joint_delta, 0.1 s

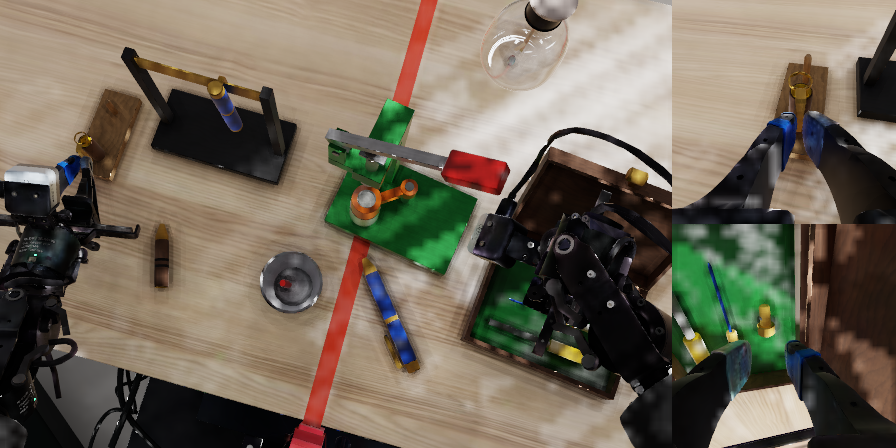R joints 47 39 -76 70 26 37 -58, 307 -223 58, 12 -20 -97, 98 -15 15, 21. L joints 12 -21 -5 61 -22 -6 -18, 292 314 57, 92 16 -36, 17 -99 -1, 5. Camera 135 -21 818, 21 6 -98, 27 -96 0

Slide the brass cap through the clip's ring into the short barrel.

R495491492485482497516499 L500500500500500500500495
